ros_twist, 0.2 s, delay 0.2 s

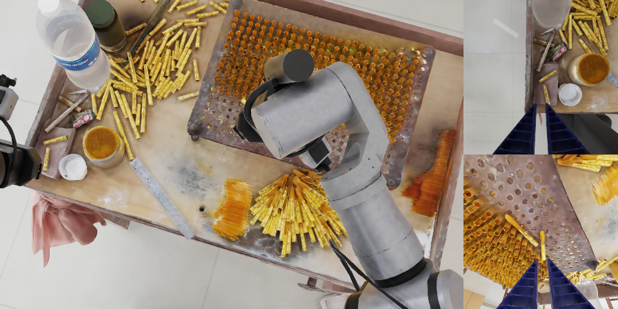R 450 57 101, 18 21 -96, -90 42 -8, 16. L 239 367 97, 37 5 -93, 14 -99 0, 15. Camera 186 -11 996, 19 8 -98, 39 -92 0

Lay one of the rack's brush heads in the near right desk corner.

right_twist: {linear: {x: 0.010, y: -0.005, z: -0.040}, angular: {x: -0.02, y: -0.02, z: 0.01}}
right_gripper: {position: 0.016}
left_twist: {linear: {x: 0.000, y: 0.000, z: 0.000}, angular: {x: 0.00, y: 0.00, z: 0.00}}
left_gripper: {position: 0.014}
